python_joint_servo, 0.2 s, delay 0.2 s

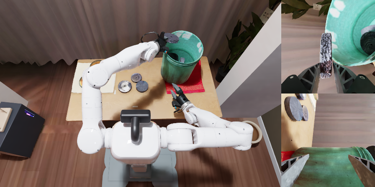R joints -82 0 32 -117 -21 9 -39, 417 -243 191, 89 46 -7, 7 3 100, 78. L joints -31 -89 33 -68 -47 15 -7, 638 -188 437, 74 -56 -36, -29 20 -93, 20. Camera -191 -34 1238, 47 1 -88, 0 -100 -2
right.servo_j([-1.438, -0.008, 0.565, -2.038, -0.369, 0.149, -0.687])
right.gripper.move(0.078)
left.servo_j([-0.537, -1.556, 0.573, -1.178, -0.814, 0.264, -0.118])
left.gripper.move(0.020)

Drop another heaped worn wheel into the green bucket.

right.gripper.move(0.080)
left.servo_j([-0.495, -1.609, 0.552, -1.091, -0.798, 0.230, -0.140])
left.gripper.move(0.000)
